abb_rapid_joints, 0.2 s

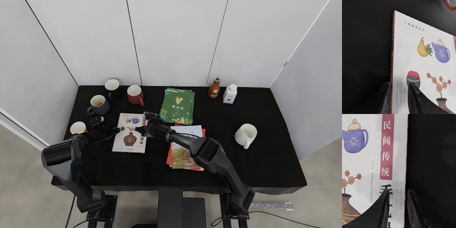R joints 54 130 -100 -16 37 70, 352 115 23, 40 29 -87, -4 -94 -33, 19. L joints 18 103 -39 -92 37 91, 365 279 18, 57 -46 -68, -5 -85 52, 19. Camera -117 3 970, 52 -2 -85, -2 -100 1
T_ROB_R: MoveAbsJ [54.2,129.9,-99.8,-15.7,37.0,70.2], vmax, fine, tool0;
T_ROB_R: g_MoveTo 18.6;
T_ROB_L: MoveAbsJ [17.6,103.4,-39.2,-92.1,37.0,91.5], vmax, fine, tool0;
T_ROB_L: g_MoveTo 19.4;

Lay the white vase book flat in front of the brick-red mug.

T_ROB_R: MoveAbsJ [53.2,127.2,-98.2,-16.3,36.9,70.0], vmax, fine, tool0;
T_ROB_R: g_MoveTo 17.9;
T_ROB_L: MoveAbsJ [18.3,100.0,-40.1,-85.9,35.7,84.7], vmax, fine, tool0;
T_ROB_L: g_MoveTo 18.6;
